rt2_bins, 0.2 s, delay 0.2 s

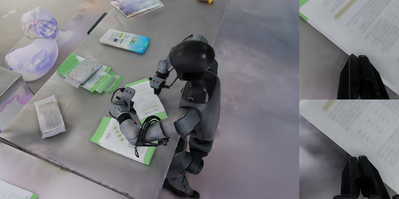R 209 -99 19, 0 52 -85, 100 -5 -3, 0. L 296 2 22, -6 -72 -69, -100 8 1, 0. Camera -53 554 950, 25 -53 -81, -91 -42 0

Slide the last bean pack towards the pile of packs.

0 125 134 127 126 129 128 255 129 136 128 131 127 129 255
